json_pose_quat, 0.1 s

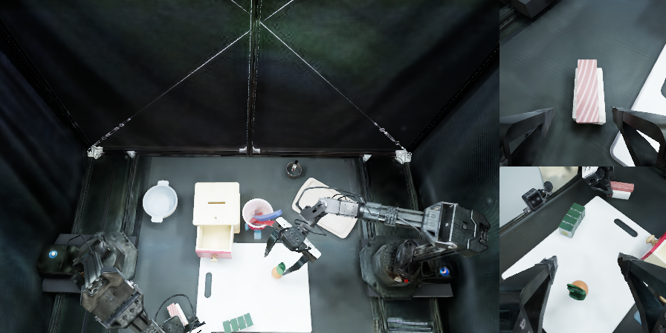R -26 -76 209, -60 58 -55, 70 72 0, 63. L -186 209 28, 55 38 -75, 56 -83 0, 63. Camera -218 20 1235, 43 -2 -90, 1 -100 2
{"right": {"position": [-0.026, -0.076, 0.209], "rotation": [0.439, -0.332, -0.816, -0.176], "gripper": 0.063}, "left": {"position": [-0.186, 0.209, 0.028], "rotation": [0.106, -0.893, -0.275, -0.339], "gripper": 0.063}}

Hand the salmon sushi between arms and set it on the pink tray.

{"right": {"position": [-0.027, -0.076, 0.210]}, "left": {"position": [-0.175, 0.217, 0.015], "rotation": [0.109, -0.891, -0.276, -0.344]}}
